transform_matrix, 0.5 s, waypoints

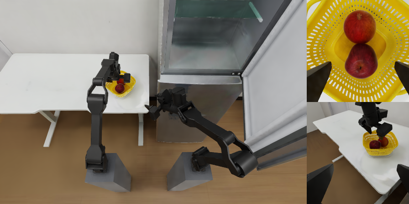R 288 -11 279, 52 76 -39, 79 -60 -11, 86. L 551 215 119, 29 -2 -96, -6 -100 1, 86. Camera -161 8 964, 54 -3 -84, -2 -100 3
right matrix: 0.325 0.788 0.523 0.288 0.251 -0.605 0.756 -0.011 0.912 -0.114 -0.394 0.279; gripper: 0.086
left matrix: 0.954 -0.061 0.295 0.551 -0.056 -0.998 -0.023 0.215 0.295 0.005 -0.955 0.119; gripper: 0.086

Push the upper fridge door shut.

right matrix: 0.326 0.788 0.523 0.288 0.251 -0.605 0.755 -0.011 0.912 -0.115 -0.395 0.279
left matrix: 0.948 -0.060 0.312 0.552 -0.056 -0.998 -0.022 0.215 0.313 0.003 -0.950 0.153
